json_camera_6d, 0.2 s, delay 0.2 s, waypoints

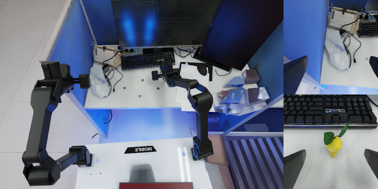R 155 -158 1075, -7 -36 93, 99 -12 3, 86. L -324 -76 731, -3 -34 94, 100 -6 1, 86. Camera 906, -2 -51 -86
{"right": {"position": [0.155, -0.158, 1.075], "rotation": [-0.100, -0.924, -0.369, 0.992, -0.120, 0.031], "gripper": 0.086}, "left": {"position": [-0.324, -0.076, 0.731], "rotation": [-0.052, -0.940, -0.338, 0.998, -0.061, 0.015], "gripper": 0.086}}

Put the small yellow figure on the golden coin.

{"right": {"position": [0.150, -0.174, 1.111], "rotation": [-0.093, -0.928, -0.361, 0.993, -0.112, 0.033], "gripper": 0.054}, "left": {"position": [-0.323, -0.076, 0.731], "rotation": [-0.052, -0.940, -0.338, 0.998, -0.060, 0.014], "gripper": 0.086}}
